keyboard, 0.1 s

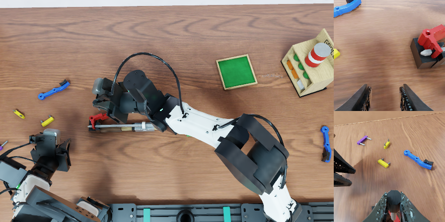R -224 741 286, -93 35 13, 15 4 99, 12. L -351 836 198, 13 57 81, 99 -1 -15, 25. Camera 905, -3 94 33, 100 4 0

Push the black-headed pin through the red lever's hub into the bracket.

R> a6 f11 s1 q1 x12
